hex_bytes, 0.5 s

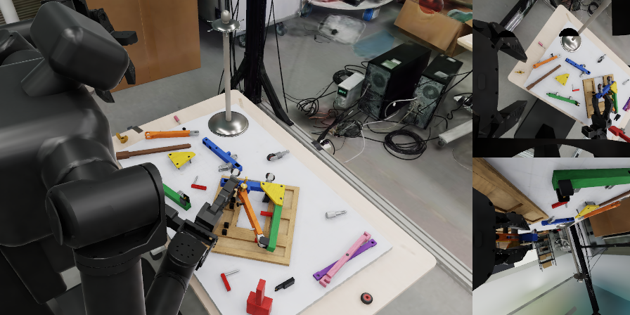R -11 895 804, 44 7 89, 26 -97 -5, 45. L -349 761 1051, 21 97 -13, -37 -5 -93, 108. Camera 977, 0 70 72, 100 0 0

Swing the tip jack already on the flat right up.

8027F77FF7FA7FC807BBB800800800800800800000
